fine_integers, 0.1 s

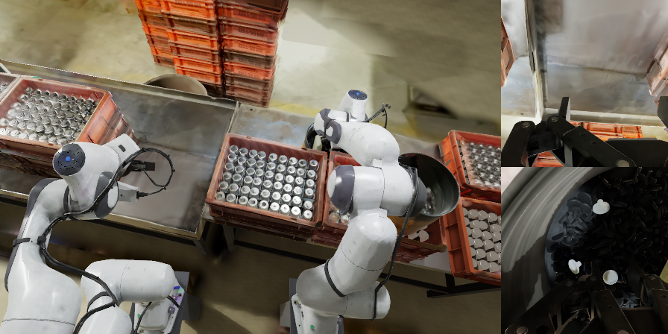R 620 -385 135, -5 0 -100, -8 100 0, 33. L 347 352 388, 46 -1 -89, 1 100 -1, 88. Camera -84 -37 1192, 49 1 -87, 6 -100 1
62018,-38534,13481,1307,-30879,-14,3294,34738,35231,38809,172,26673,-116,8840

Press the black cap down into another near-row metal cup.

61937,-38543,13477,1424,-30863,-26,3247,34737,35228,38809,173,26673,-116,8840
